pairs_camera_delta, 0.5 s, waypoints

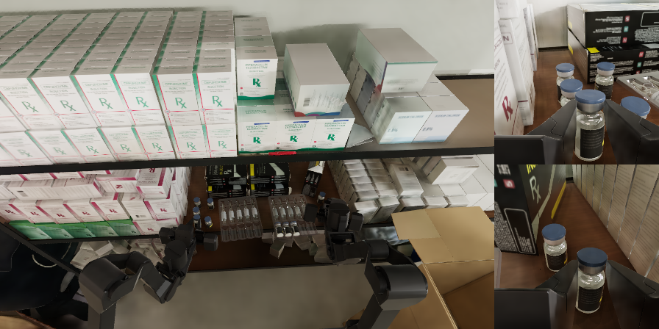R 302 152 924, 22 -39 90, 97 17 -17, 16. L -179 197 884, 14 -62 77, 99 11 -9, 16. Camera 853, 0 -66 -75

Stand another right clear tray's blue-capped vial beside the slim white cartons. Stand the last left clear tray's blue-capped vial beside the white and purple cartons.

R: position x=+5 y=-1 z=+8 rotation rx=+3.9 ry=+0.8 rz=+0.6 grip=-14 | L: position x=+0 y=+5 z=+8 rotation rx=+1.6 ry=-0.3 rz=+0.1 grip=-8
